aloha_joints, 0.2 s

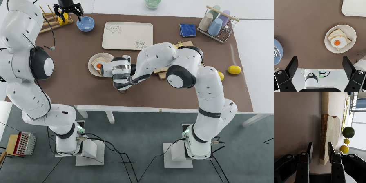R joints 41 35 20 -103 -53 82 62, 405 -93 31, 35 -81 -47, 18 -43 88, 34. L joints -6 1 -3 -92 -2 87 -8, 531 363 316, -13 -3 -99, 5 -100 2, 88. Camera -289 -27 1125, 43 1 -90, 3 -100 1
[-0.105, 0.016, -0.046, -1.608, -0.037, 1.515, -0.136, 1.00, 0.722, 0.604, 0.352, -1.798, -0.924, 1.430, 1.078, 0.39]

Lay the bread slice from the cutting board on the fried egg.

[-0.105, 0.016, -0.046, -1.608, -0.037, 1.515, -0.136, 1.00, 0.717, 0.599, 0.351, -1.809, -0.925, 1.436, 1.078, 0.38]
